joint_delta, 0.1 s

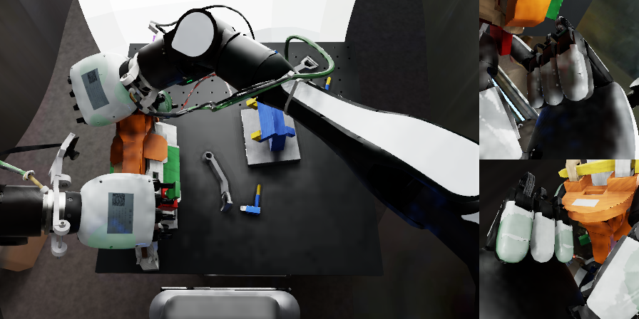R joints -3 -116 108 -124 49 19, 463 193 141, -13 1 -99, 9 -100 -2, 69, tips 38 117 70, 42 26 81, 23 76 1, 39 72 -12, 53 71 -25. L joints 26 -24 39 96 -48 7, 285 175 122, -24 -1 -97, 9 -100 -1, 10, tips 34 -91 73, 36 -58 79, 15 -76 10, 30 -76 -4, 44 -76 -15. Camera 144 0 700, 39 3 -92, 2 -100 -3

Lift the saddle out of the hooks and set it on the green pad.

R503500501502496499485t500500500i500499500 L504498502498499498490i500500500
